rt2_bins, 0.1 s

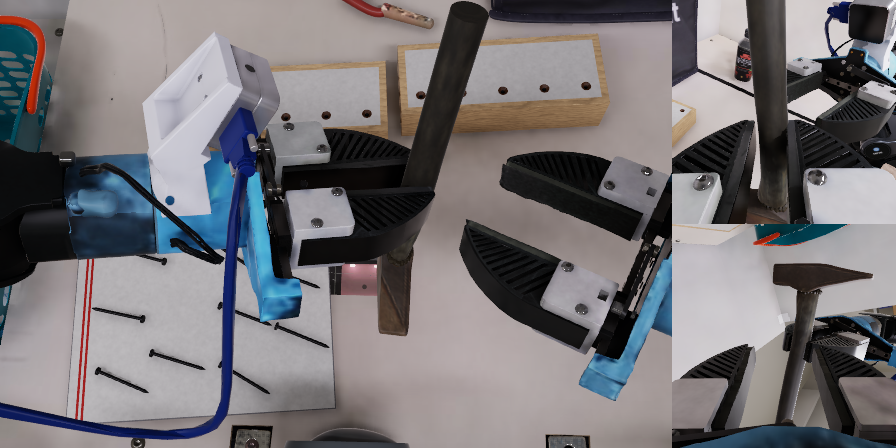R 190 -63 260, 45 89 -8, -85 46 26, 50. L 200 -4 270, 19 -95 -26, -91 -27 32, 20. Camera 1 -1 708, 37 8 -93, 4 -100 -7

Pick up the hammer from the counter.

0 125 129 128 127 127 131 126 128 128 128 128 128 128 255
